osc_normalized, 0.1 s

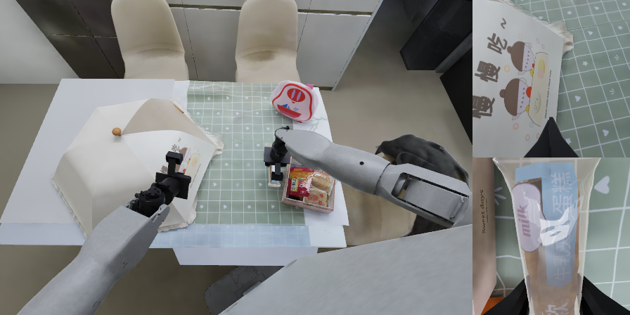R 437 -325 55, -1 3 -100, 60 80 2, 39. L 514 23 237, 48 -48 -73, -71 -71 0, 0. Base. Head -32 64. Camera 181 19 965, 37 -23 -90, -53 -85 0

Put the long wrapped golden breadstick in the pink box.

[0.029, -0.031, 0.154, 0.011, 0.002, -0.044, 1.00, 0.000, 0.000, 0.000, 0.000, 0.000, 0.000, 1.00, 0.000, 0.000, 0.000, 0.000, 0.000]
